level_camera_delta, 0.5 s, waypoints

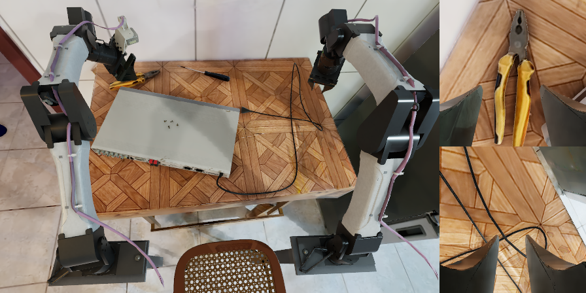R 384 558 528, 34 87 36, 88 -16 -45, 30. L -269 621 613, 56 67 48, 60 7 -79, 66. Camera 681, 8 89 46, 100 -9 0

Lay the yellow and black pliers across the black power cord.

R520463439506498510501 L502516506499499503500
